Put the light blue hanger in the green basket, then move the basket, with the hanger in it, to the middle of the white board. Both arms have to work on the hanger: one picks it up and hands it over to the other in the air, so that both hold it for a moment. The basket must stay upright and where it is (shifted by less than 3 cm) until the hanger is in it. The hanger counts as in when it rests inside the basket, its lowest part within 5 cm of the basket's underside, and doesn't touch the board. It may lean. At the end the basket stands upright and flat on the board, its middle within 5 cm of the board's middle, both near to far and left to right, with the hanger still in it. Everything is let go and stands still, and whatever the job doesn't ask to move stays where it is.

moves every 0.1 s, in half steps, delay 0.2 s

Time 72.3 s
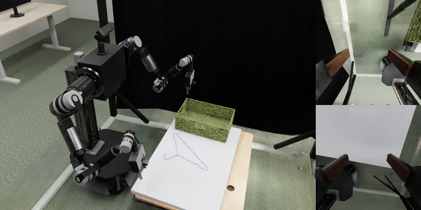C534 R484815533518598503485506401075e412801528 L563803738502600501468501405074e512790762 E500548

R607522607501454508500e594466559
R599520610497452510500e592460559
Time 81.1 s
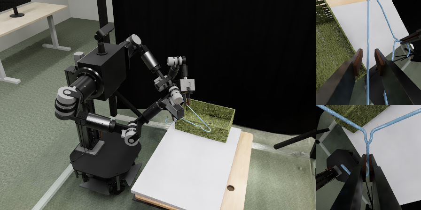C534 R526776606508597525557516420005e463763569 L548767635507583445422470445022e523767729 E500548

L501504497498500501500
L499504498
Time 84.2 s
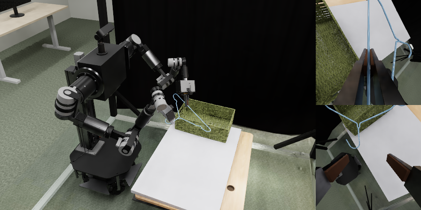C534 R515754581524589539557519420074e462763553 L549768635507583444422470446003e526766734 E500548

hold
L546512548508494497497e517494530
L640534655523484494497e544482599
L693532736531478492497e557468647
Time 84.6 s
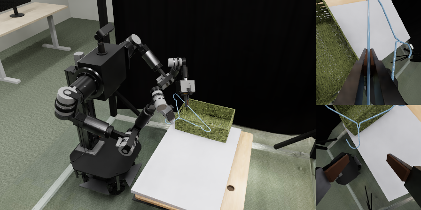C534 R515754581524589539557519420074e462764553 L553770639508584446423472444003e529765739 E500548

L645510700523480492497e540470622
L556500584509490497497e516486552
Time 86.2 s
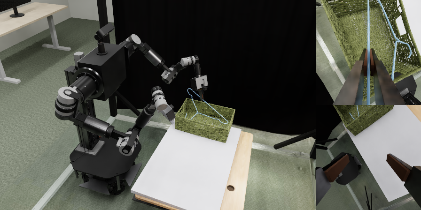C534 R516754582524589539558519421074e463764553 L581785676518591462430485430003e532767762 E500548

L500528500
L500528500
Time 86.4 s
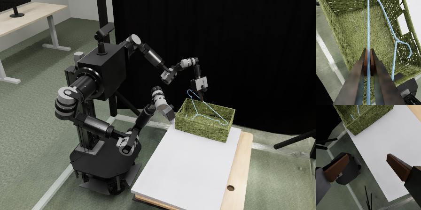C534 R516754582524589539558519421074e463764553 L581788676518591462430485430003e531768763 E500548

L500528500
L500526500
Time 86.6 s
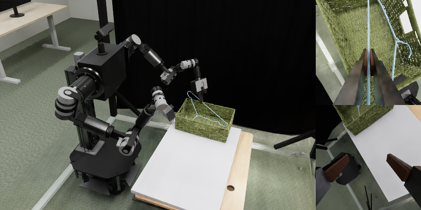C534 R516754582524589539558519421074e463764553 L581791676518591462430485430003e530770763 E500548

L498526501
L498526501
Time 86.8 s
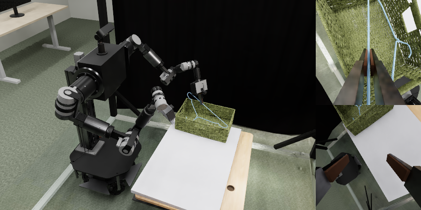C534 R516754582524589539558519421074e463764553 L581794676518591462430485430003e530771764 E500548

L500528500
L500528500
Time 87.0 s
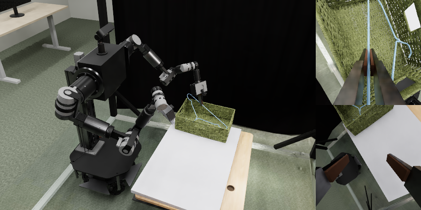C534 R516754582524589539558519421074e463764553 L581796676518591462430485430003e529773764 E500548

L498528501
L500528500
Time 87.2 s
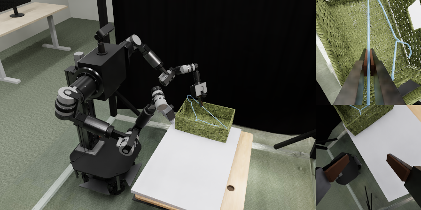C534 R516754582524589539558519421074e463764553 L581799676518591462430485430003e528774765 E500548

L500526500
L499520503
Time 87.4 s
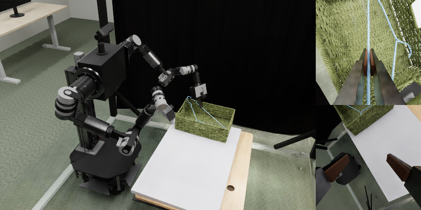C534 R516754582524589539558519421074e463764553 L581802676518591462430485430003e527775765 E500548

L501518502
L500512500501498502519
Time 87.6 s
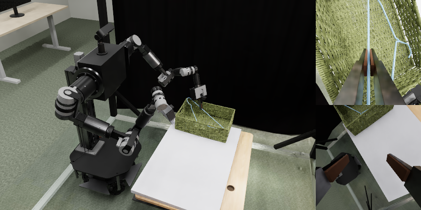C534 R516754582524589539558519421074e463764553 L581805676518591462430485430003e526776766 E500548

L498504501501498502519
L500500500500500500507
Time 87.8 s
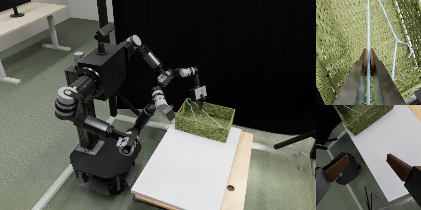C534 R516754582524589539558519421074e463764553 L581806676518591463430485430015e526777766 E500548

hold
hold
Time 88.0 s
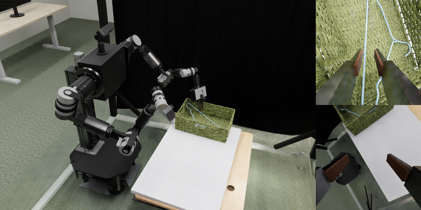C534 R516754582524589539558519421074e463764553 L581806676518591463430485430021e526777766 E500548

hold
L503486501497494492518
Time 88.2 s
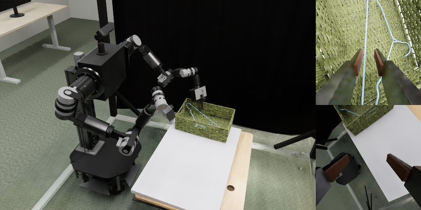C534 R516754582524589539558519421074e463764553 L581806676518591463430485430021e526777766 E500548

L506474504496488487518
L510468511496482482500
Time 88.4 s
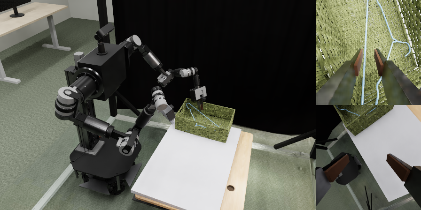C534 R516754582524589539558519421074e463764553 L582805676521590462432486428035e525778766 E500548

L518462517494478477500
L522464522494476477500
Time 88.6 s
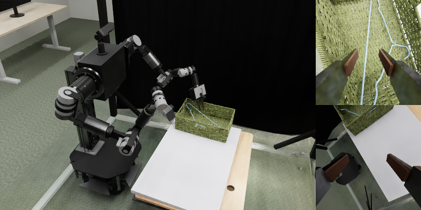C534 R516754582524589539558519421074e463764553 L583801677530588463436490424039e524779767 E500548

L524466528494476477500
L527468529494476475500
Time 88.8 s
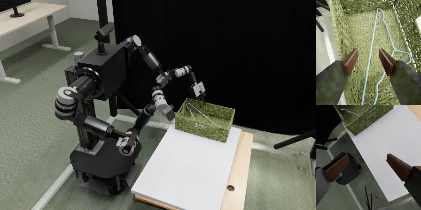C534 R516754582524589539558519421074e463764553 L586796680542583464443494418039e522781769 E500548

L527470531494476477500
L521476525496482482500
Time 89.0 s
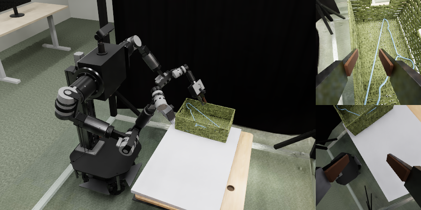C534 R516754582524589539558519421074e463764553 L589792683553578467451497413039e520783770 E500548

L517484520497486486500
L510492509497492492500
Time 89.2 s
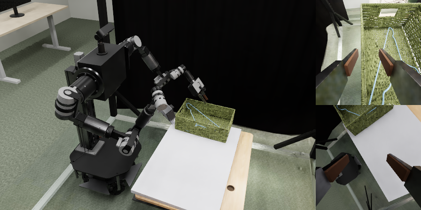C534 R516754582524589539558519421074e463764553 L592789686561573470457499410039e519785771 E500548

hold
hold
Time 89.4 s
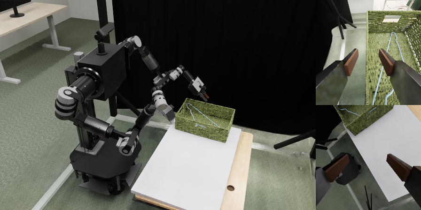C534 R516754582524589539558519421074e463764553 L593788688565571471460499408039e518786771 E500548

hold
L504512499500500500492
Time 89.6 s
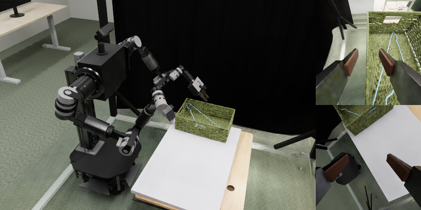C534 R516754582524589539558519421074e463764553 L593788688565570471460499408039e518786771 E500548

L508524497500500500492
L508526497
L509526497
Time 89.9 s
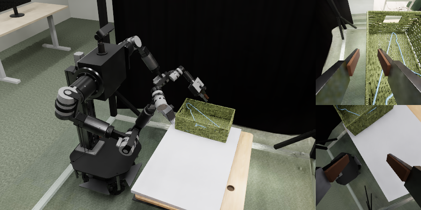C534 R516754582524589539558519421074e463764553 L594791687565570471460499408032e517787771 E500548

L509526497
L508524497
